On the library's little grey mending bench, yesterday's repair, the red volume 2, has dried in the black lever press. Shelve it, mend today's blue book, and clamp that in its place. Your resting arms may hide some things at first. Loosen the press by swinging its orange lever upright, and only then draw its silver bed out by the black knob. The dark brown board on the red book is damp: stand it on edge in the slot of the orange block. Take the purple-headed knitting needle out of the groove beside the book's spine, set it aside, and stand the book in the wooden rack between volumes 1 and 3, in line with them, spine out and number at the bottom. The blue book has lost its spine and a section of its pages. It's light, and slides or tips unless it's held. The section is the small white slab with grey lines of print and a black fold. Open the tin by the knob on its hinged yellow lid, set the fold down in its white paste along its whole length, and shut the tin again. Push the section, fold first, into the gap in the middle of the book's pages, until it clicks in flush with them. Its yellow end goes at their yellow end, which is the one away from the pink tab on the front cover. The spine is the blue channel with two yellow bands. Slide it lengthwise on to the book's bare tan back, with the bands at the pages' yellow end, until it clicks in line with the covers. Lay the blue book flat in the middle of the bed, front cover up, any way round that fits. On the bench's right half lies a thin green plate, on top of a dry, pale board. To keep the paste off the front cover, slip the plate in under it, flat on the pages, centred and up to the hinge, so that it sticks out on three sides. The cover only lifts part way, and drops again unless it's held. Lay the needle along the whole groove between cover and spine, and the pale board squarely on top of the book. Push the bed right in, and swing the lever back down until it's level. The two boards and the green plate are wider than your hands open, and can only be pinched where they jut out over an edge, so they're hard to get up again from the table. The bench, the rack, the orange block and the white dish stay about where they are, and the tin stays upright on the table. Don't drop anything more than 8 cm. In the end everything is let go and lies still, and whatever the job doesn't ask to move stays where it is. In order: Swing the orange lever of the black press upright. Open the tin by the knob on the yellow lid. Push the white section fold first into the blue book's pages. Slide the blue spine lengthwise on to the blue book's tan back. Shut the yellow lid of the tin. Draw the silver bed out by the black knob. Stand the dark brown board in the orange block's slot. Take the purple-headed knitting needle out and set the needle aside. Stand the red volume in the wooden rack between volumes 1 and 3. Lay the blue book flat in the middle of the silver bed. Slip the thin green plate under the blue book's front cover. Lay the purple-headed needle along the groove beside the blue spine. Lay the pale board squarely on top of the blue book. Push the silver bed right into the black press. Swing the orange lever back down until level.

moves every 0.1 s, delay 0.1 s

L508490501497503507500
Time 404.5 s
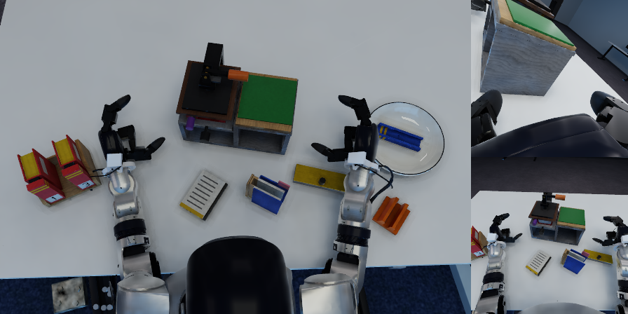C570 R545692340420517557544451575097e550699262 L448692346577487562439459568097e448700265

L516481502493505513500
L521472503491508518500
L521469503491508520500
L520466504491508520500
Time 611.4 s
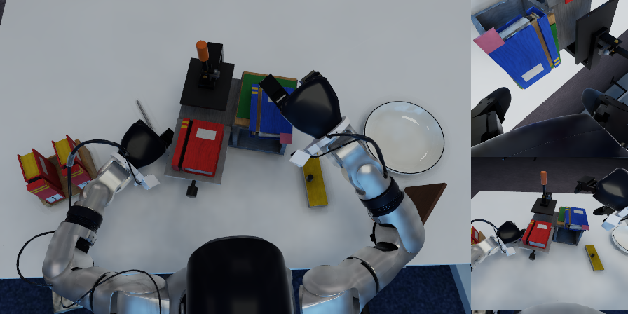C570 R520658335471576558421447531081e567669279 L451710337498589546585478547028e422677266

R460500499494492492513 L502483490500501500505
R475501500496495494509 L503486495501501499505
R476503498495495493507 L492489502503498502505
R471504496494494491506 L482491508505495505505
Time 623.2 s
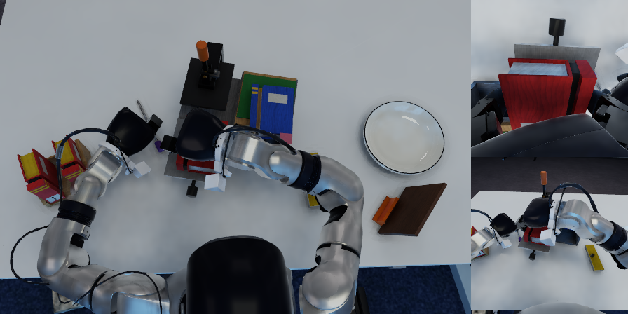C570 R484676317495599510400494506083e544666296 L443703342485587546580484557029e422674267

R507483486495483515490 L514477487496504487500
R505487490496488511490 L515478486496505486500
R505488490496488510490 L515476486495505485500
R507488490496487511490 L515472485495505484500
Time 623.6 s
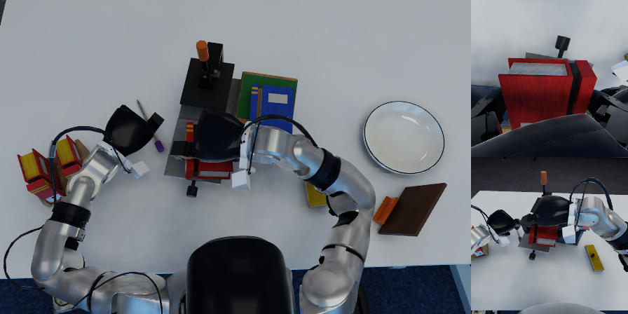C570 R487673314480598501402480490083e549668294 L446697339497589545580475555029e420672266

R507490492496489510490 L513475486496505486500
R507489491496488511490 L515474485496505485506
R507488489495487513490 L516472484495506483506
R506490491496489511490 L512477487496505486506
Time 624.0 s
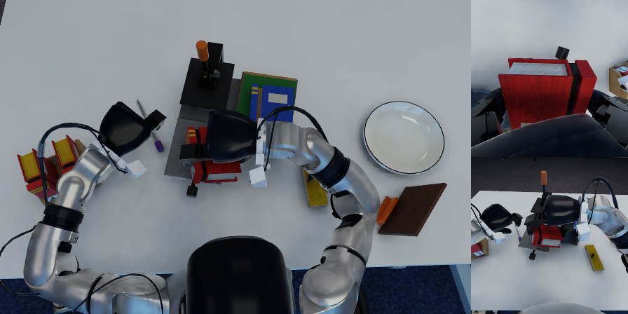C570 R490671311471595492407470480083e551669293 L452687335515590541578464551029e419669264

R507489490495488511490 L513477486496505485511
R509488489494486513490 L514474483495506483511
R507489491495489510490 L511480486496505486509
R508489491496489511490 L512479485495505485513
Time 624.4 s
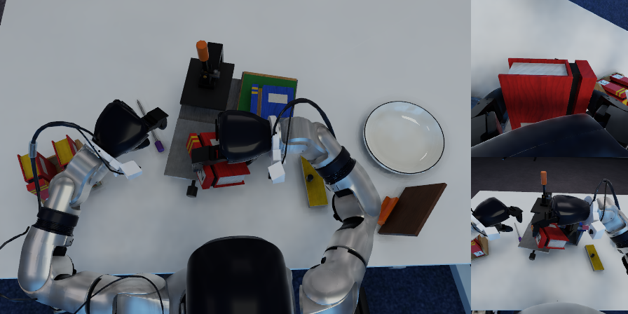C570 R492669309461590481415457470083e552670292 L457678330534587537573451548034e418668263

R509487488495487513490 L514477482494506483512
R511486487494485514490 L517473477492507480516
R510486488494485514490 L518473476492508479513
R508488490495488511490 L519474475492508479516
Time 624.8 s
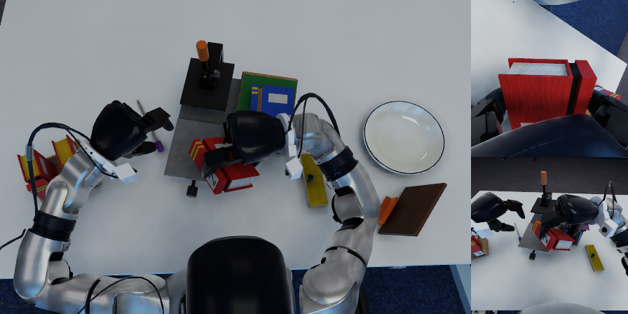C570 R496667306454584470425445462083e552671291 L463669324553580529565440546042e417667261

R505490491496490509490 L520475475491508479514
R503493494498494505490 L520477475490508480513
R501495497499496503490 L518480477490507482510
R500497498 L513486482492505486508
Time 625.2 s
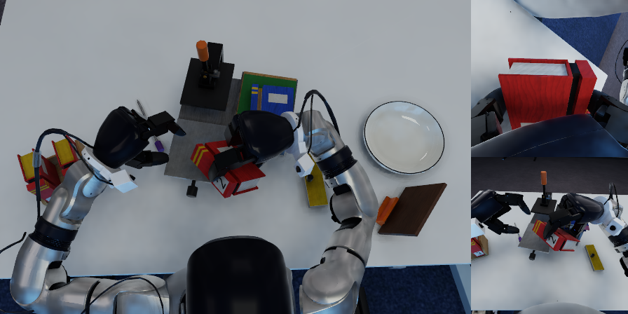C570 R498665304451579462433438458083e551672292 L470660316573566516554429546052e417666258

R499496498 L511490486493503489507
R498496498 L509492488493502491506
R498496498 L508494490493502493505e500504498
R499496498 L507496492494502494505e501505499
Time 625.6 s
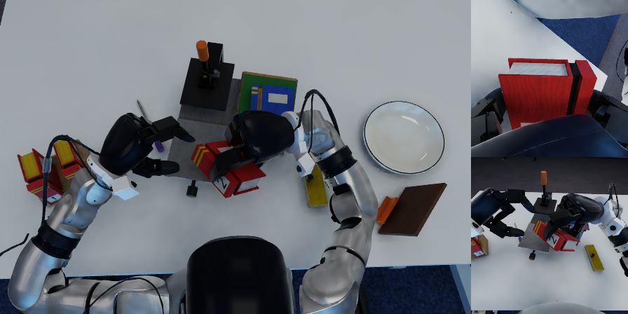C570 R498665304451578462434438458083e551672292 L475656310582557508547426548054e416666257

R499496498 L505498495495501495505
R499496498 L504500496496501497505
R499496498 L504501496496500497505
R499496498 L505501496496500496505
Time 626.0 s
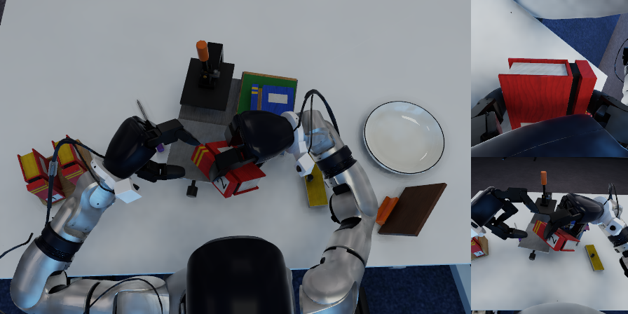C570 R498665304451578462434438458083e551672292 L478654308585553505544425549054e416667257

R499496498 L506501496496500496505
R499497498 L504502498496500497505
R499498499 L502503500497500498505
L501503501497500499505
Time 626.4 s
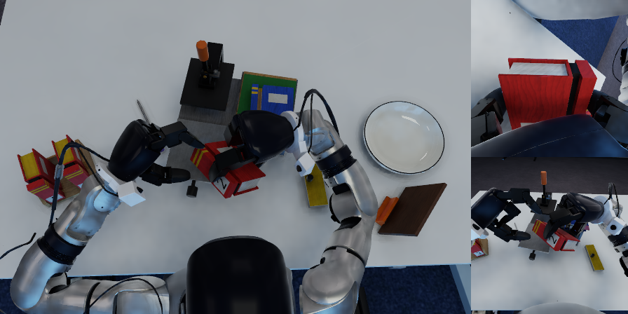C570 R498665304451578461434438458083e551672292 L480654307586550503542425551054e416667257

L500503501498500499505
L499503501498500500505
L499503501498500500505
L499503501498500500505
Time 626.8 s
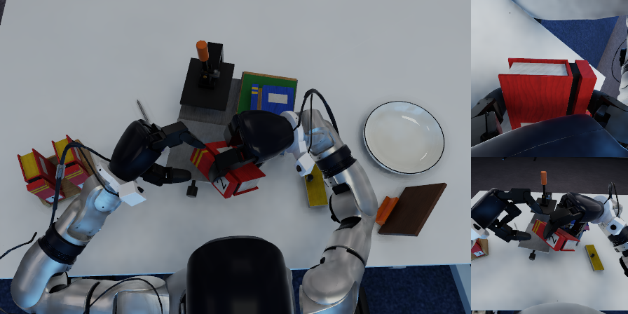C570 R498664304451578461435437457083e551671292 L480654306587550503542425551054e417667258

L499503502498499499505
L499503502498499499505
L499503502
L499503501
L499503501
L499503501
L499502501
L500509502497500497500
L501515503496501495500
